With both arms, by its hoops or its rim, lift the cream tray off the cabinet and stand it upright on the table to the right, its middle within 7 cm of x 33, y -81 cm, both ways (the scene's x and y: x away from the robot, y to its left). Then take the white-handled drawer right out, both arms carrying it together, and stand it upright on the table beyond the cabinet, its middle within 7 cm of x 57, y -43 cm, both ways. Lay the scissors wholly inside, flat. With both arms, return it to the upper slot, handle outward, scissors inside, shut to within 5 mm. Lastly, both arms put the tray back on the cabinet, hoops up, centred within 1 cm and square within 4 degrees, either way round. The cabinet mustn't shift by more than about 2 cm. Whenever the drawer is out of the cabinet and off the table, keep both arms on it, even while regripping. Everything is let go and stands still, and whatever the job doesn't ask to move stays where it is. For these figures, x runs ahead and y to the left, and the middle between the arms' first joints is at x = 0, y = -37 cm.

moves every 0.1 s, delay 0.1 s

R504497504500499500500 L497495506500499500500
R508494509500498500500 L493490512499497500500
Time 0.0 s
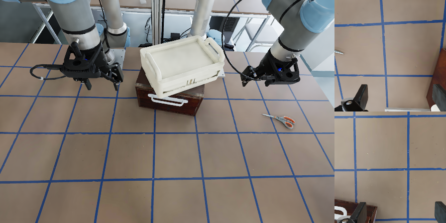C560 R449616337499600493400499498088 L595623355510599512400510502088

R520487522501494500500 L484477530498494501500
R530479534501491500500 L475465545497490502500
R542475547502487500500 L465460562496487502500
R551474557502485500500 L458457575495484503500
R558479565503483500500 L453465585495482503500
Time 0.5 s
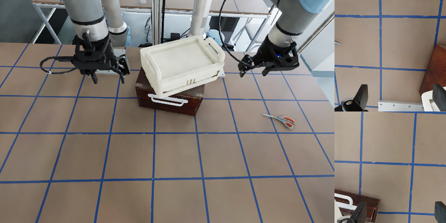C560 R455613344499600494400499491088 L590616365508599510401509494088

R562484569503482500500 L450473592494481503500
R564491572503481500500 L448486595494480503500
R564498573503481500500 L447496597494480503500
R561504571503481500500 L448504595494480503500
R558507568503482500500 L449509593494480503500
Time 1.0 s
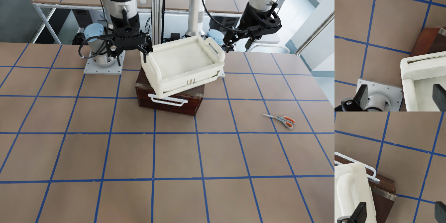C560 R474609364500600497404499472088 L575608392504600505403505474088

R547506555503485500500 L458509577495484503500
R537505544502489500500 L466508562496487503500
R524503529501493500500 L478506541497491502500
R514502518501496500500 L487504525498495501500
R508500510 L493502514
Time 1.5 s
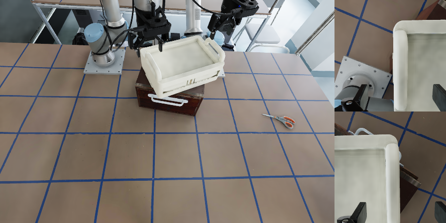C560 R487611379500600500409500459088 L563610413500600500409501459088

R504500505 L496501507
R502499503 L498501503
L498501502
hold
hold
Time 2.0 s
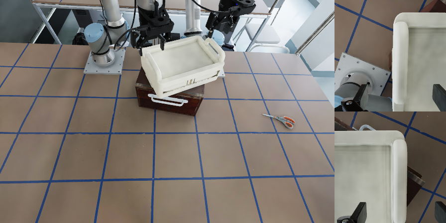C560 R489611381500600501409500458088 L562611416500600500409500458088

hold
hold
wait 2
R497508502499500500487 L499507501500500500487
R495515504499500500487 L497514502500500500487
R494528505500501500469 L496526503500500500468
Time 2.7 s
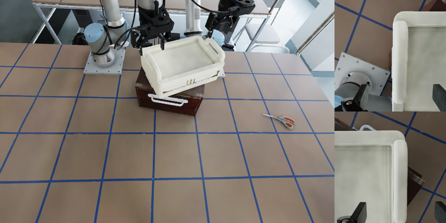C560 R489611382500600501409500458088 L562611416500600500409500458088

R493537506500501500469 L495536504500501500468
R494539505500501500471 L496537503500501500471
R496537504500500500474 L497536502500501500474
R498527502500500500486 L499526501500500500486
R499518501500500500491 L499517501500500500492
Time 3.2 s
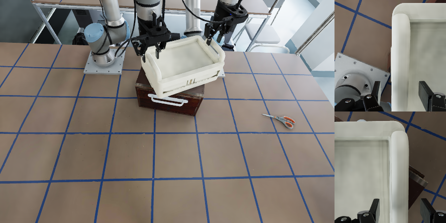C560 R487620383500600500409500458054 L561621417500600500409500458053

R499511501 L500510500
R499506500 L500505500
R499504500500500500460 L500503500500500500460
R499503500500500500460 L500502500500500500460
R499502500500500500460 L500501500500500500460
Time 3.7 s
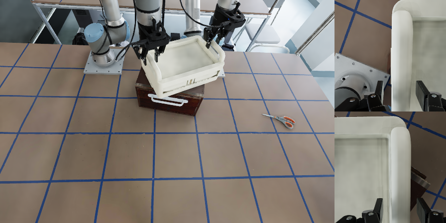C560 R487624383500600500409500458048 L561624417500600500409500458048

hold
R500500500500500500466 L500500500500500500465
R499500500500500501477 L501500501500500500477
R499500500500500501477 L501500500500500500477
R499491500500500501477 L501491500500500500477
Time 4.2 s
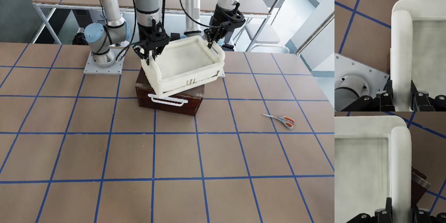C560 R487624383500600500409501458023 L560624417500600500409500459023

R499482500 L501482500
R500474499 L501474500
R500468499 L501468500
R500474499 L501474500
R500482499 L501481500
R500489499 L501488500
